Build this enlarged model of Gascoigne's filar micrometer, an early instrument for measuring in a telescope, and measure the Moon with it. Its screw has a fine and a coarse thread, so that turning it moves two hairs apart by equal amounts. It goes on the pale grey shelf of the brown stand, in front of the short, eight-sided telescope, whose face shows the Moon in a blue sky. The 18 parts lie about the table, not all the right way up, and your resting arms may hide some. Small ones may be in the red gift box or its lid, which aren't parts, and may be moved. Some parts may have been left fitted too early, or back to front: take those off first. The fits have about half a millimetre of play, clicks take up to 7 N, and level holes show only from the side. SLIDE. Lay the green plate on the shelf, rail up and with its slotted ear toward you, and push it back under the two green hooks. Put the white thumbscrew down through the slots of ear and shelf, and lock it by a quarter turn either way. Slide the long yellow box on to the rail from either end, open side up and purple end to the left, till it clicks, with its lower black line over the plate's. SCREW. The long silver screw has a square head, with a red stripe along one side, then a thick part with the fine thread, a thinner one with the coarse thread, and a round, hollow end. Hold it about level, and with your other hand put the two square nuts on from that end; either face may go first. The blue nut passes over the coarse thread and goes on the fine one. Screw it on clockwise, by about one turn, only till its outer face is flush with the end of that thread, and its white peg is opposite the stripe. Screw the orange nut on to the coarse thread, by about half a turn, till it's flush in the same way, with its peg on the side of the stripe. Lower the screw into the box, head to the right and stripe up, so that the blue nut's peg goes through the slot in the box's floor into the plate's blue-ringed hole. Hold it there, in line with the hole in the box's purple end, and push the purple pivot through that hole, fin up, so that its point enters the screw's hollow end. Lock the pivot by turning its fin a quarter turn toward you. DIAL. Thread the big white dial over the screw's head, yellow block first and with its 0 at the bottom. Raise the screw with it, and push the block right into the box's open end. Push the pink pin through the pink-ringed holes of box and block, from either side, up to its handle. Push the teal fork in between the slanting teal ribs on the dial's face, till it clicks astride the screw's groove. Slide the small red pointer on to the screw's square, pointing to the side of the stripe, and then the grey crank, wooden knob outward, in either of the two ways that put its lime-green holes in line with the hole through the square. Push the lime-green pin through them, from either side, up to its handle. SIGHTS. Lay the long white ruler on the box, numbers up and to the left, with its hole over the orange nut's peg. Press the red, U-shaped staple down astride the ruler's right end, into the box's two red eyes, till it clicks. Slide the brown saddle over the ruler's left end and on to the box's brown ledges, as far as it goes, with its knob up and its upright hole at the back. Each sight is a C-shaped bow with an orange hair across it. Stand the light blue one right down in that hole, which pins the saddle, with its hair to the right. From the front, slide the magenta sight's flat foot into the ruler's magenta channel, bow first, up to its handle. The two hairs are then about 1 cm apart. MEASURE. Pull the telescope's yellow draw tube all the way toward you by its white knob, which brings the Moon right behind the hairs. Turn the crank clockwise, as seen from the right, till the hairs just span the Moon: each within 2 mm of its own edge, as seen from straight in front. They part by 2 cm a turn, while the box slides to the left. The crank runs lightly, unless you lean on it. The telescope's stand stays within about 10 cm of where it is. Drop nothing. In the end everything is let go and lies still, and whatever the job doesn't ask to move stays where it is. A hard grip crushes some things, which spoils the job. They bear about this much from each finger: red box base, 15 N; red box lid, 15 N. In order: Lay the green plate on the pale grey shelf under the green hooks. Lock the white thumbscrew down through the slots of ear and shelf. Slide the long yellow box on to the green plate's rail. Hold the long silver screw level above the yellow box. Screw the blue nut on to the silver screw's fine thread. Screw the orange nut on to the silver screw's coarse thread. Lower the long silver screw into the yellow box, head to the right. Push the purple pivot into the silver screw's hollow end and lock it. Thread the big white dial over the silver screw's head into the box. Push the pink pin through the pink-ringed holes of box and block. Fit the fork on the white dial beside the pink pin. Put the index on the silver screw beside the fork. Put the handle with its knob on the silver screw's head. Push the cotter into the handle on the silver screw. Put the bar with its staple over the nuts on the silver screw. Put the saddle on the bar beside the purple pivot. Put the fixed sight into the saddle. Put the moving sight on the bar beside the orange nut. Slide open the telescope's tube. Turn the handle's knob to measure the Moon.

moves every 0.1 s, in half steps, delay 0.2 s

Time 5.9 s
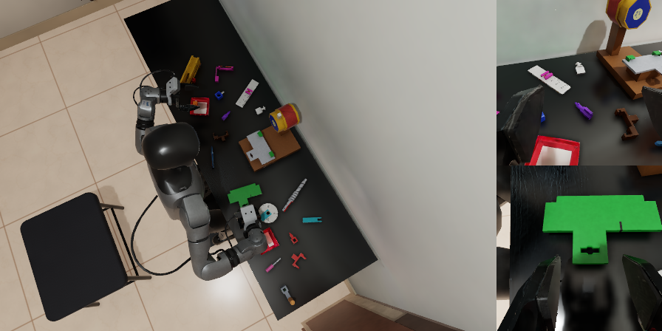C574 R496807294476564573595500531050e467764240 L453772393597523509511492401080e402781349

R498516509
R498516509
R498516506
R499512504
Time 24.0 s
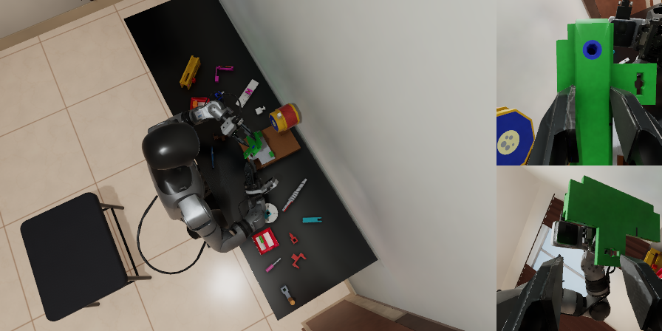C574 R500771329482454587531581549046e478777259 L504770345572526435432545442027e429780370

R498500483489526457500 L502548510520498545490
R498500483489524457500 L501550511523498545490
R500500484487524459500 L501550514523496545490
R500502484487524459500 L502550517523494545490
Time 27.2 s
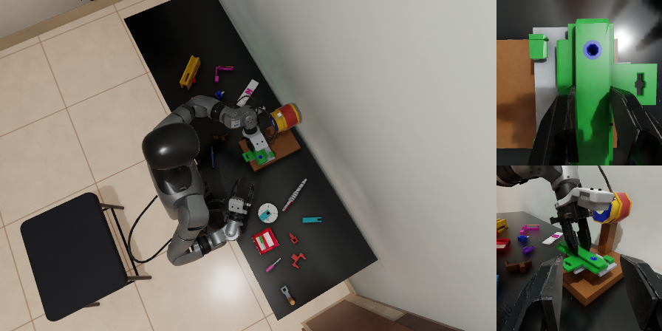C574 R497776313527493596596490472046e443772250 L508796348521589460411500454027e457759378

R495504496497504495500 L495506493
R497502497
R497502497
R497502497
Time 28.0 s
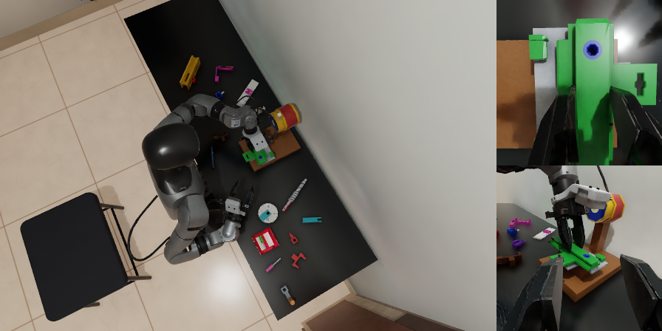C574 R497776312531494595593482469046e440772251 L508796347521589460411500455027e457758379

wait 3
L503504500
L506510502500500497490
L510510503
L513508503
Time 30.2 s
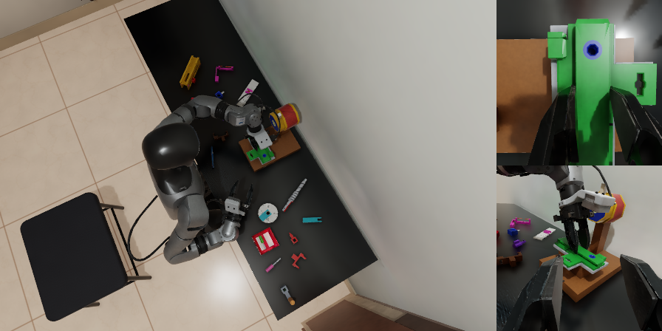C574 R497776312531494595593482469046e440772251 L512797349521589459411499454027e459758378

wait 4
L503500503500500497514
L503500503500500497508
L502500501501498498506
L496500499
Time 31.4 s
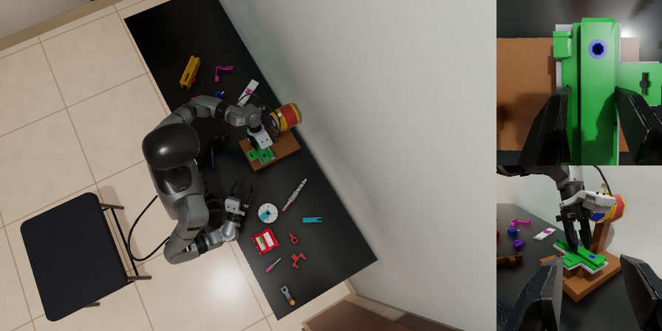C574 R497776312531494595593482469046e440772251 L512797350522589460411502454035e459758378

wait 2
L493472515499494502504
L487442528497488503500
L489440542499472502500
L493456541497462500500
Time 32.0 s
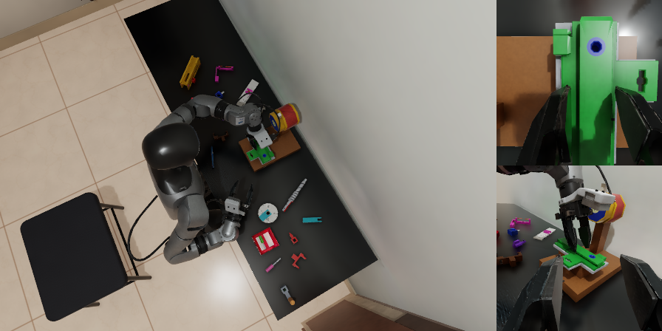C574 R497776312531494595593482469046e440772251 L512795352523589461412501452036e458757379

L495470545496454502500
L498470550497452500500
L498472553499452502500
L500470551500452500500
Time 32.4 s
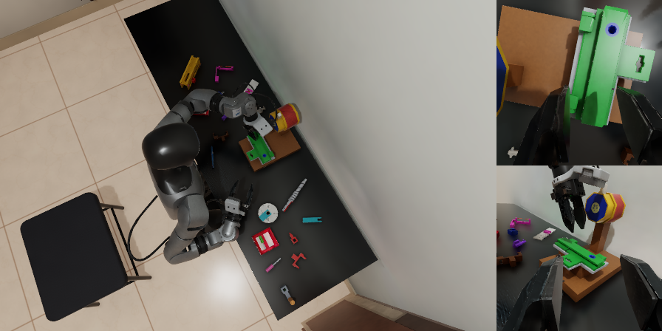C574 R497776312531494595593482469046e440772251 L510786360531589467427500431038e456753382

L498474553500452500500
L498478553499450502500
L499488556500450500500
L500496560500448500500
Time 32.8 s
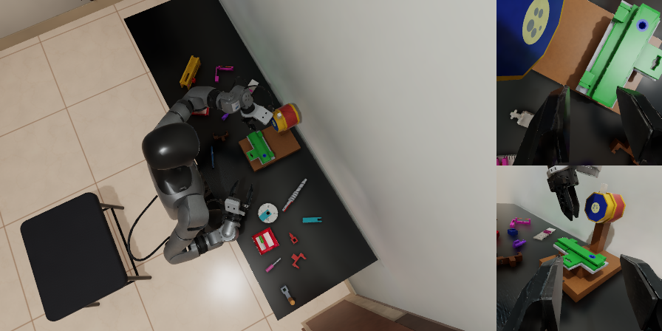C574 R497776312531494595593482469046e440772251 L510782367538589475446499416038e455751383

L499514556499450502500
L490528544495450503500
L493546533492454504500
L496550543493452502500
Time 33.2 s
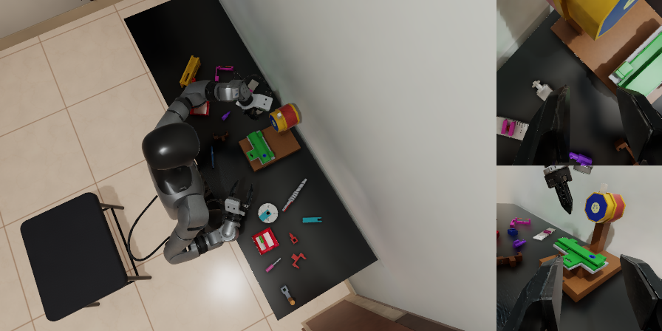C574 R497776312531494595593482469046e440772251 L511782379544589490474503403038e453748384

L498554550497452500500
L500552551498452499500
L499546548498456499500
L500538544498460499500
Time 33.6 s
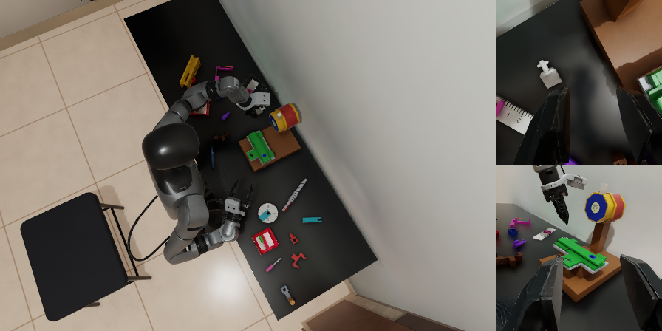C574 R497776312531494595593482469046e440772251 L509792386544590501502500400038e452753384

L498532540500466500500e492508501
L498522527500480500500e489496507
L496522517499484502500
L502520510500488500500
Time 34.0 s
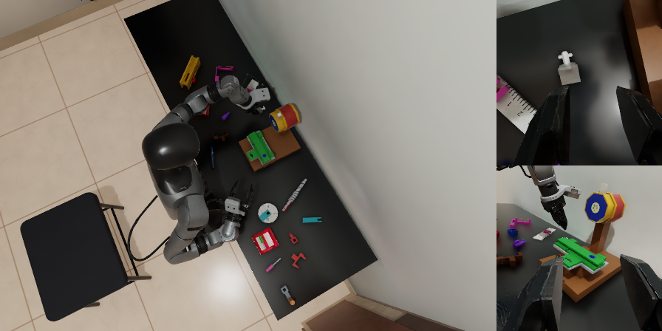C574 R497776312531494595593482469046e440772251 L509798394543589511524500403038e452759382

L500520513500486500500
L498518512500488500500
L498514512499490502500e496496505
L497512510499490502500e495492506
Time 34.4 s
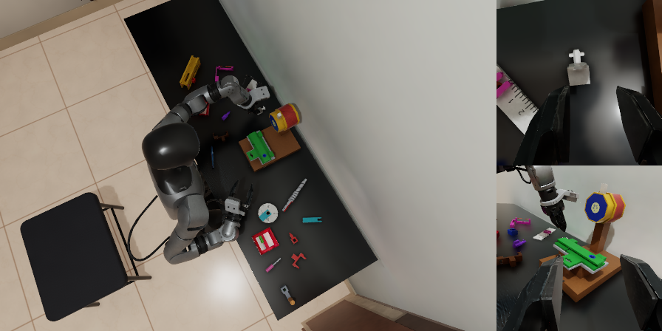C574 R497776312531494595593482469046e440772251 L509802396542589514533500405038e451759382

L496514507499492502500
L500514503500492500500
L498514509502492501500
L496512505
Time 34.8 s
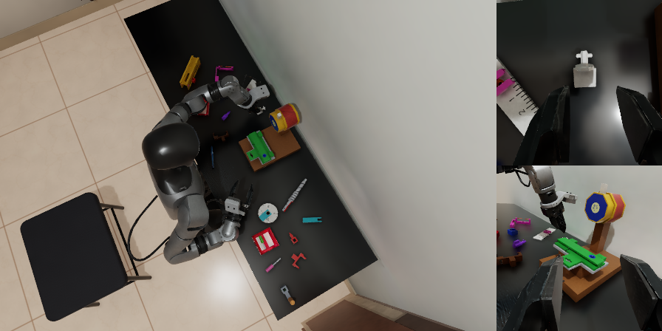C574 R497776312531494595593482469046e440772251 L509803398542589517538500407038e451758382

L499508502
L497506500
L496506499
L497504500
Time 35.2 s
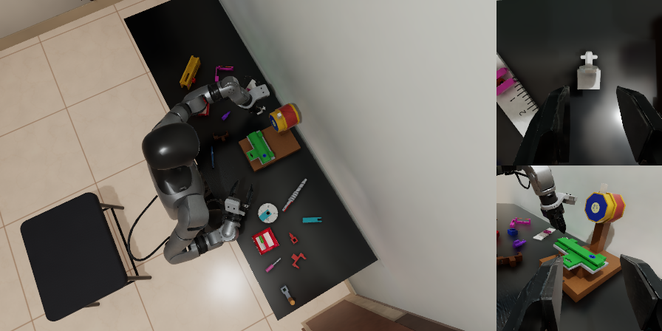C574 R497776312531494595593482469046e440772251 L510804398542589518540500408038e451759382

L497504500
hold
hold
hold
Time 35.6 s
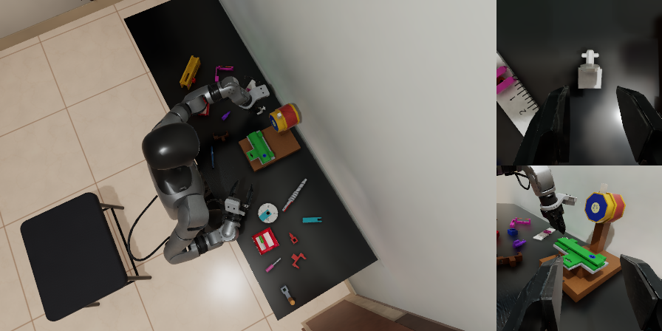C574 R497776312531494595593482469046e440772251 L509804399541589518540500408038e451759382

hold
L506516502
L512530504
L512534507
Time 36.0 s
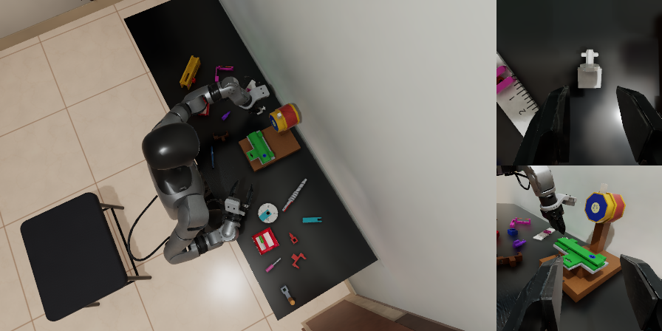C574 R497776312531494595593482469046e440772251 L509805398541590518540500408038e451759382

L511528509
L509522508
L509518508
L508514506
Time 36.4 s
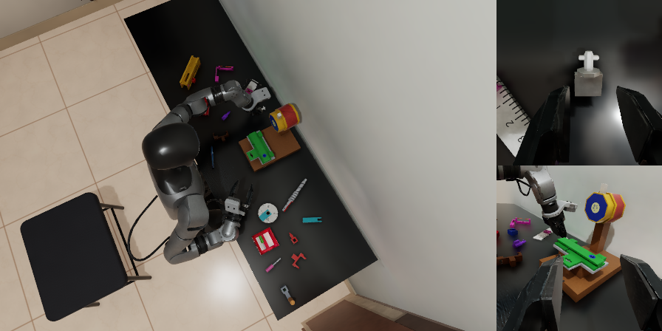C574 R497776312531494595593482469046e440772251 L511810399541590517540499408038e453760381

L508512506
L506510505
L506510505
L506510505
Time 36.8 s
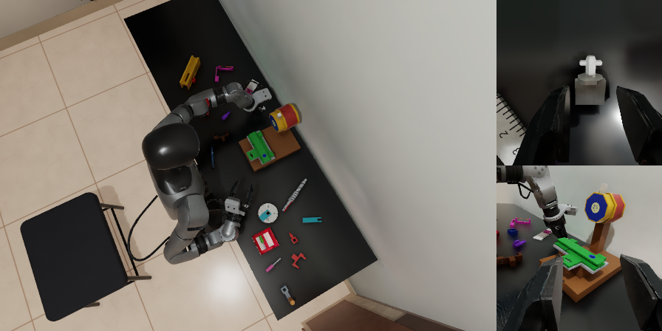C574 R497776312531494595593482469046e440772251 L512813399541590517540499409038e454760380

L507508504
L505504504
L502502504
hold
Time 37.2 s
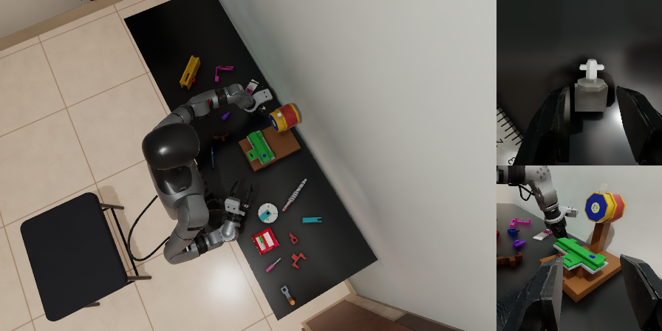C574 R497776312531494595593482469046e440772251 L513815400541590517541499409038e455760379

hold
hold
L502498501502500501463
L502498501500500500463
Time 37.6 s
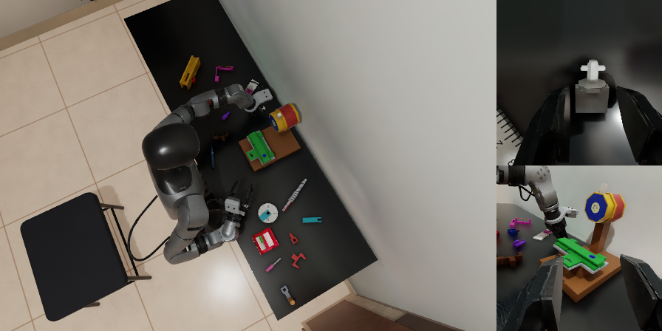C574 R497776312531494595593482469046e440772251 L513815400541590517541499409038e456760379

L500500500500500500476
L500500500500500500476
L500500500500500500476
hold
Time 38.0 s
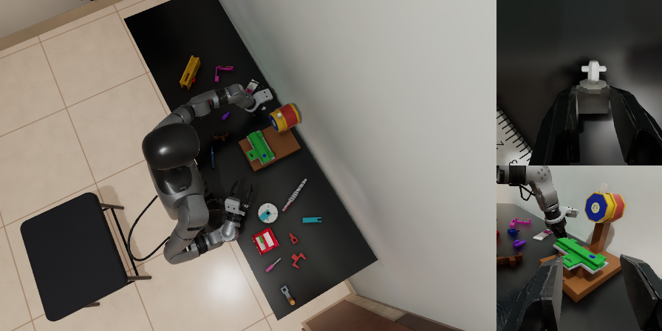C574 R497776312531494595593482469046e440772251 L513815400541590517541499409026e456760379

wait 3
R500488500500500500471 L498492499
R500476500500500500471 L498486499500502497490
R500468500500500500483 L498480499
R502464501 L498480496498502493490
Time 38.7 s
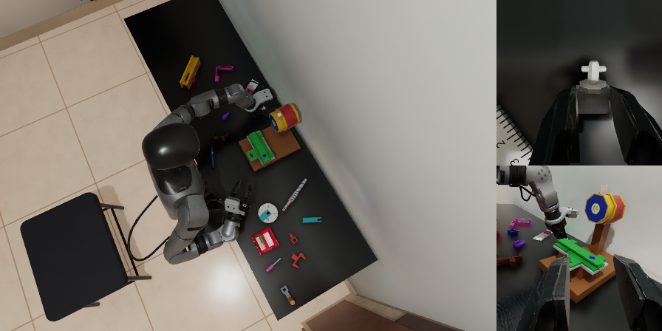C574 R497775312531494595593482469028e440771251 L513814400541590518540500408026e456760379

R502464501 L498480493497500495490
R500464500 L499478494498500493490
R500464500 L501478493498502493490
R500472500 L499482494497502495490
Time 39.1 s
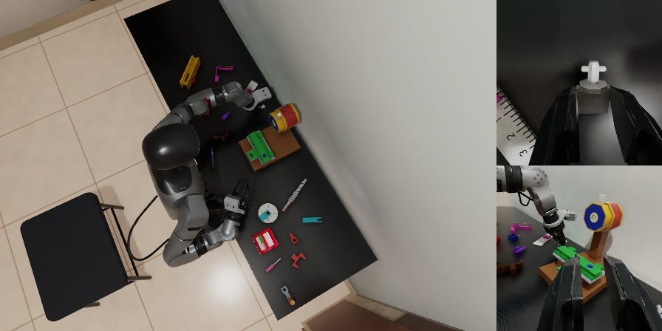C574 R496769312531494595593481469019e440770249 L512811400543588518539500408026e453760381

R502472501 L498484493496502492490
R502472501 L495488493496502489490
R500466500 L495484493496504486490
R500466500 L499482492497504485490
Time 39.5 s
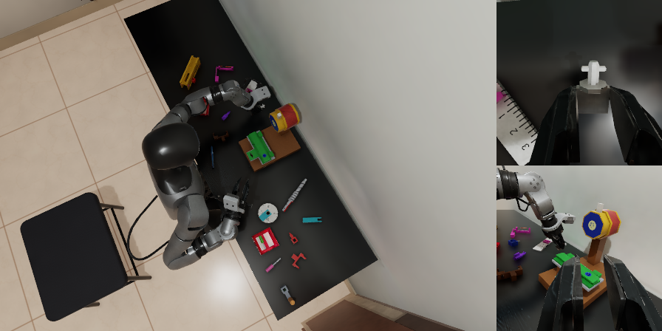C574 R496764313531494595593481469019e441768247 L511809399546587517538498407026e451760382

R500466500502500501500 L500480490497504485490
R500466500e520478472 L500482490495504483490
R500466500e522474469 L501480493497504482490
R499474502 L501484496496502486490
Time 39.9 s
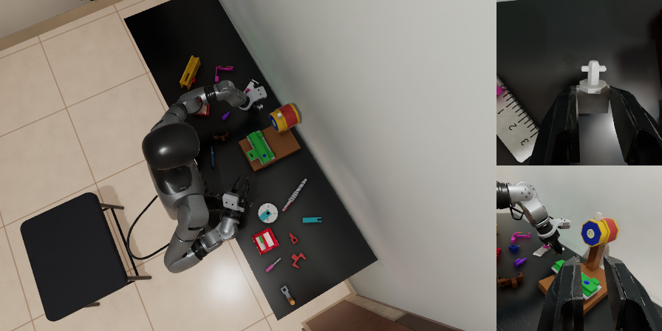C574 R496758313531494595593481469019e443766244 L510807398551584515535495407026e446762383

R502472504503500500500 L501480493497504485490
R496468507504498498500 L498480493497504485490
R490458512505496497500 L495480493497504482490
R487448516509496495500 L499476492495506481490
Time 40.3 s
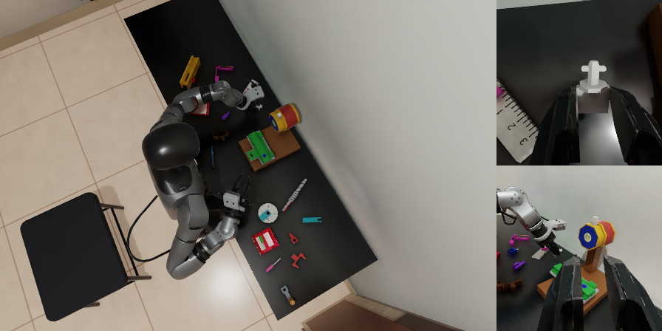C574 R497755313532495595593482468019e447761239 L509806398557581513532492406026e441763384

R487444516511496496500 L499476492495506481490
R490442515514496496500 L498476493497504482490
R491454511513498497500 L499480494499502486490
R490458515513498493500 L498478496497502485490
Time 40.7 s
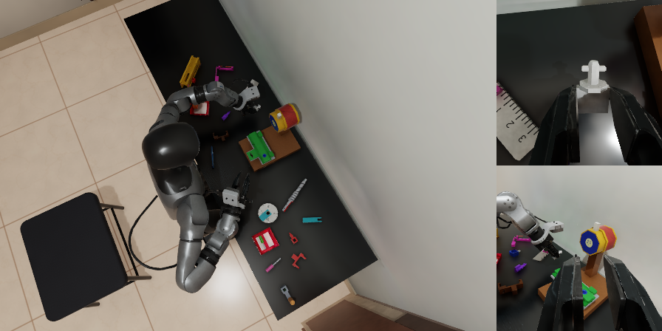C574 R497750315530496595593481470019e458746232 L508804396564576510528489405026e436763385

R487464523512496492500 L497478495497504482490
R480464530512492492500 L493476496495504481490
R480464530511492493500 L497472495496506479490
R480464528512492494500 L497470497499504479490
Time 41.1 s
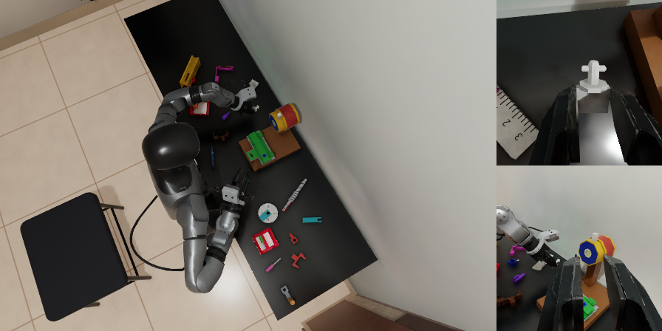C574 R497746317530491595593481469019e467737232 L506802395570571507525485404026e431764385

R482470522511494496500 L498476499500504482490
R481478523511494496500e548484526 L497476500500502484490
R480486528509494495500 L496478502500502484490
R478494531508494496500 L494478501498502483490
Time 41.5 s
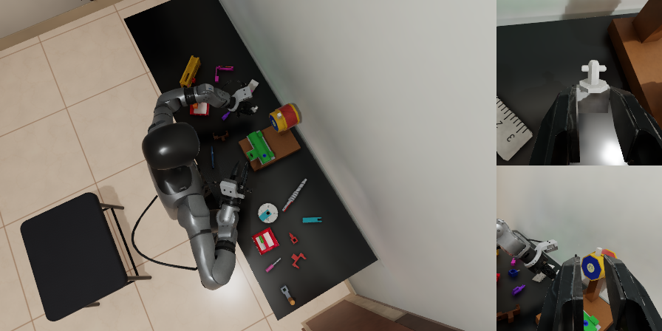C574 R495741322527484595593478470019e480732237 L505799393577564503519481404026e426764384

R482510529503496505500 L494478501498502483490
R479514532502496504500 L493476502498502483490
R479510532502496501500 L493476502500502484490
R480506528502496501500 L495478503501502486490
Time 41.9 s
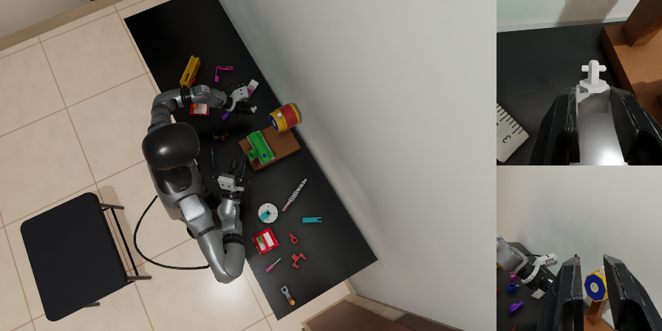C574 R493739328521476595593476473019e488736241 L504797391582558499515478404026e422764384

R479504526503496497500 L496478502499502486490
R480504528504494495500 L493478499497502485490
R478502531508494491500 L493478496494502485490
R483500530509494489500 L493476496495500483490
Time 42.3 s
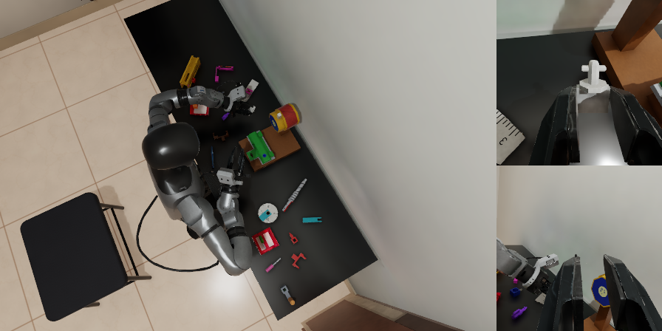C574 R492741332520474595594477474019e493742245 L503795390585553497512476404026e419764383

R490504531509496486500e524538537 L494476498494500485490e483510489
R498506532507498485500e521530538 L494478498494500485490
R497514529506500487500 L493478496493500487490
R499522523504500488500 L491480495492500488490
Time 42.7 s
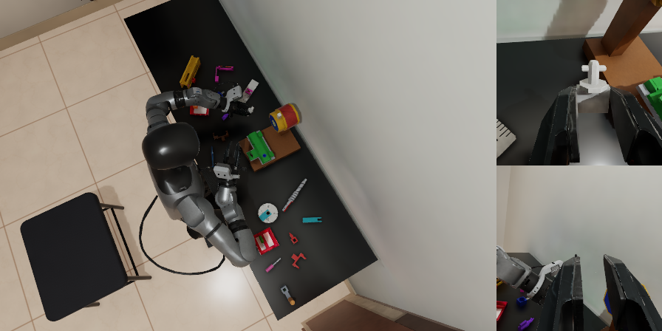C574 R488741338515469594594477477019e496750251 L502793389589546494508471405026e416765382

R501524521506500487500 L492478491490500487490
R499522520506500487500 L493480489489500486490
R496520520507498488500 L492480488486500486490
R497514516506500489500 L494482492489500488490
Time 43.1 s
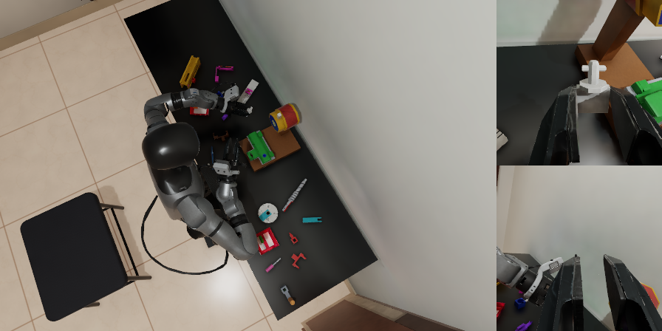C574 R487746342513466593594474477019e497756256 L501791387591540491506467406026e414766380

R501518511505500491500 L494482492489500491490
R502522507505500491500 L494484492489498491490
R503526505504500493500 L493484489486498491490
R501526506504500493500 L493484489485498490490
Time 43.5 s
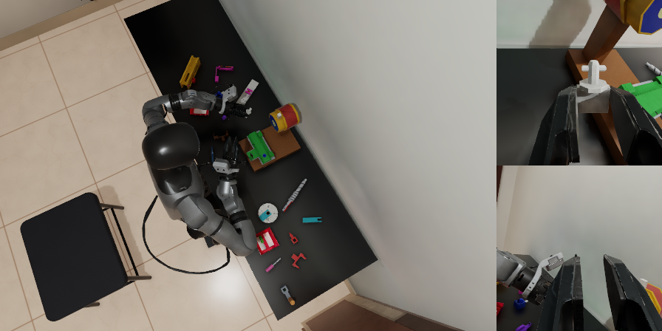C574 R486750344512464592594473477019e497761258 L500789385593534488503461408026e412767379

R501526506504500493500 L493484489486498491490
R501526506505500491500 L492486491486498491490
R501524506504500493500 L492486491486498491490
R502524504504500493500 L492486491486498491490
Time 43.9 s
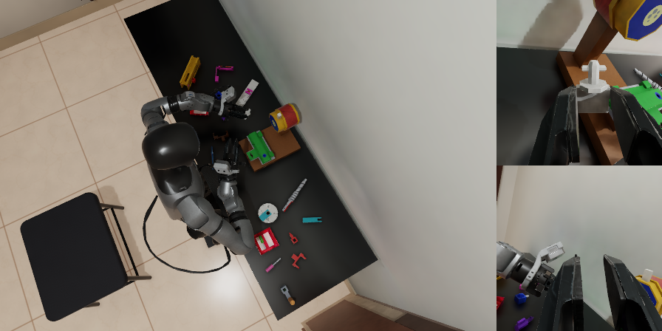C574 R486756345512463592594473477019e495764260 L499787382595530486501454411026e411768377

R502526504504500493500 L493486489486498491490
R502528504504500493500 L492486491486498491490
R502528504502500494500 L492486491485500493490
R503526503502500494500 L492486491487500494490
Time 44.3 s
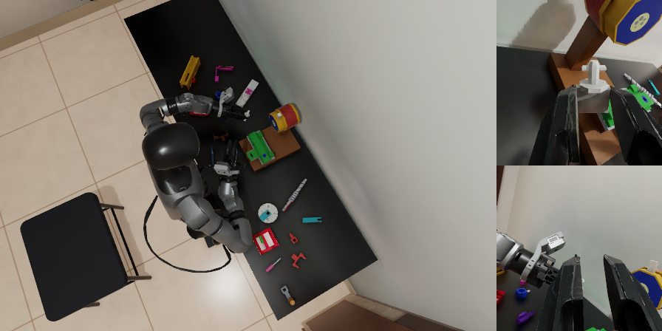C574 R486761346511462592593472477019e493767261 L499785380596525485500448414026e410769376

R505528504502500494500e484520507 L493486489487498494490
R505528504502500494500e482520509 L492488488485498493490
R506518502504500493500 L492492494489498494490
R506504502502500491500 L490486490484498492490
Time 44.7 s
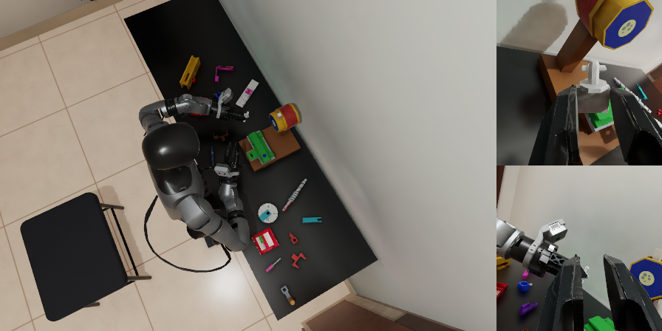C574 R486768346511462592593472478018e491770262 L498784378596520483498443418026e409770375

R503498503502500494500 L488482480478498489490
R503496503 L487478474473498486490
R503494503 L490480481479500488490
R503494503502500494500 L490480481479500488490
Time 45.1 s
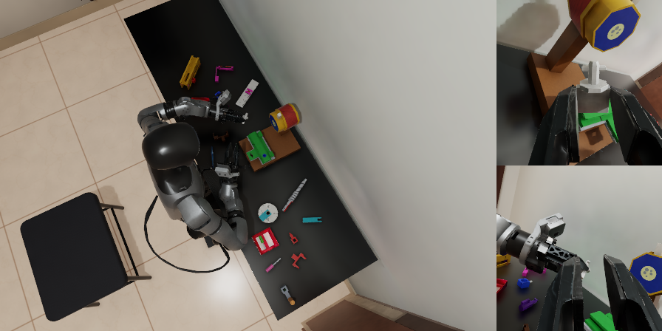C574 R486770346511462592593472477018e489772263 L497782375597514482495435424026e407771372

R503494503502500494500 L486480479476500488490
R503494503 L485480475472498487490
R502494501 L487482481478498489490e489514473
L488482480478498489490
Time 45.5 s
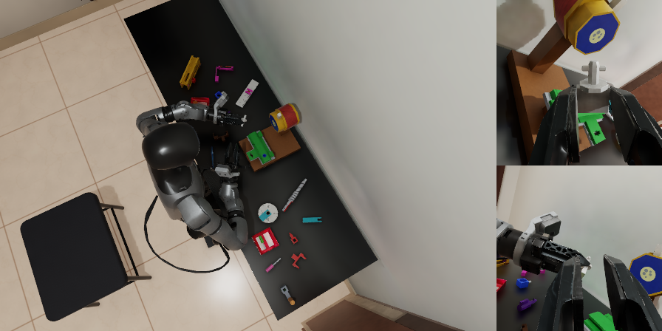C574 R486770346510461592593471477018e489772263 L496779371598505481491427433026e405773369

L486482476476500488490
L484480472473502489490
L488484477478500489490
L489484476478500489490
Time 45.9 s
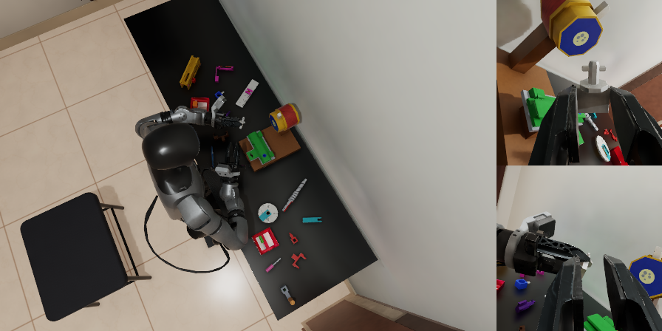C574 R486769347510461591593470477018e490772263 L495776368598496482486420442026e404776364

L487486474475500490490
L486484473475502490490
L487486474476502491490
L488486477478502489490
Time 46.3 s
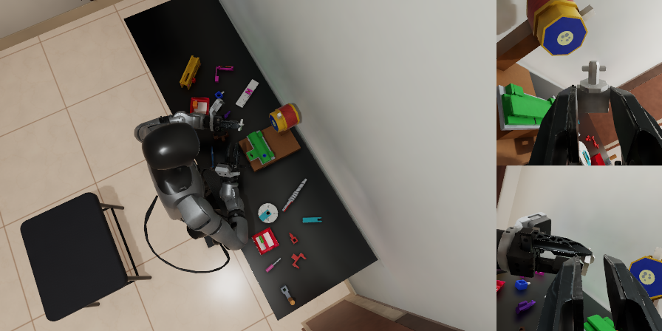C574 R486769347510461591593470477018e490772263 L493773364598487483480414452026e403777360

L488488477479500491490
L488488477481500492490
L489490478482500493490
L490490481482502493490
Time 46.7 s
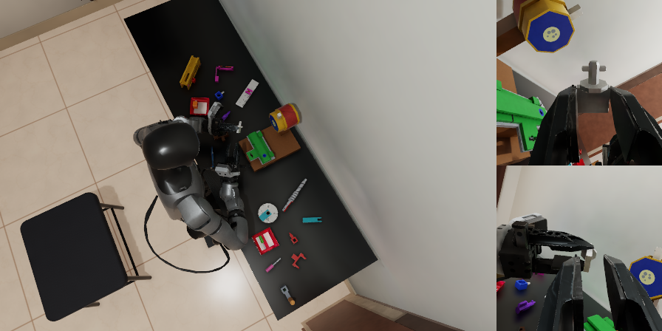C574 R486769347510461591593470477018e490772263 L492771361597480485475411461026e402778356

L490492484484502495490
L491494485485502496490e496504473
L491494485485502496490e497506472
L491496485487502497490
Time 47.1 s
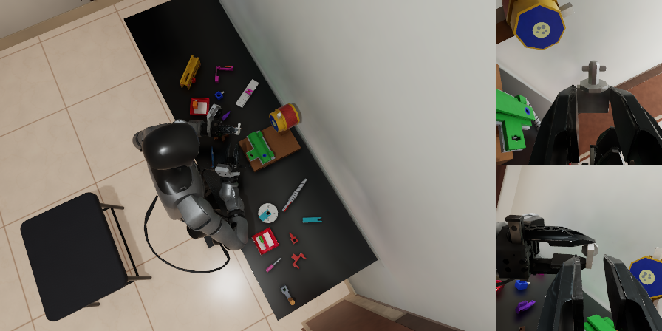C574 R486769347510461591593470477018e490772263 L492769359596475487472410468026e402779353

L490496487490502497490
L490496487490500497490
L491496485488502498490
L491496485488502498490
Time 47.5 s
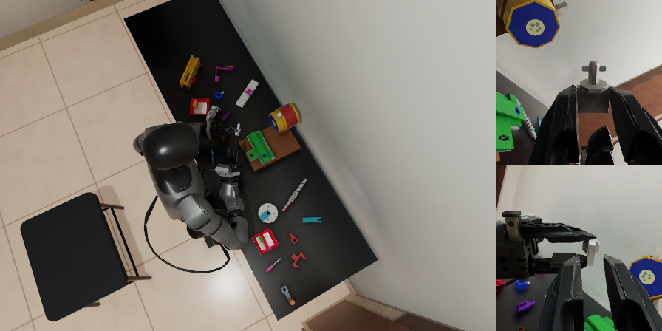C574 R486769347510461591593470477018e490772263 L491768357595471488469409472026e402780350

L491496485487502497490
L491494485485500496490
L491492485487500494490
L491494485488502496490
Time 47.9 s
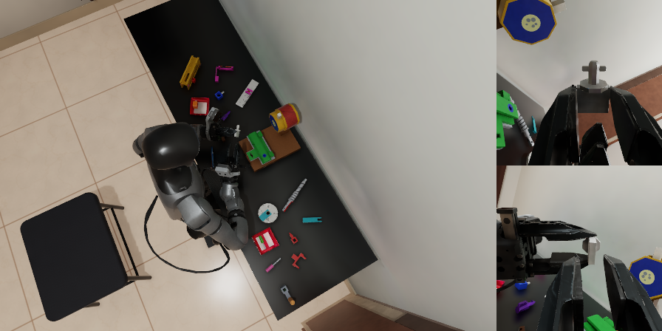C574 R486769347510461591593470477018e490772263 L490767356594469490467408477026e402780348

L491496485488502496490
L493498487490502500490
L493498489493500499490
L494500492
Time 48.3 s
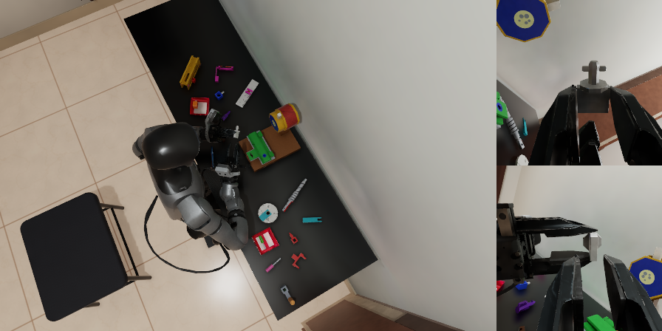C574 R486769347510461591593470477018e490772263 L490766355594466491465408480026e402780346

L495502493
L495500493
L495502493
L497500495
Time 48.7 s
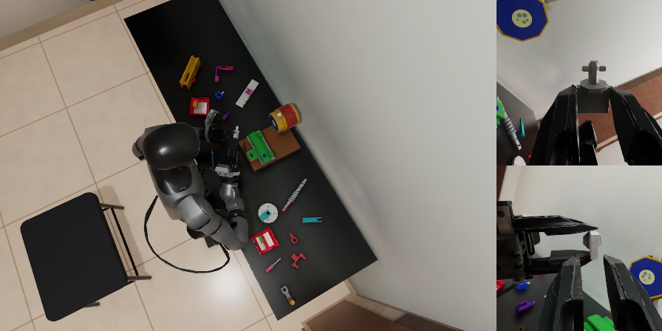C574 R486769347510461591593470477018e490772263 L490766354593465492464408481026e402780346

L498500496
hold
hold
hold
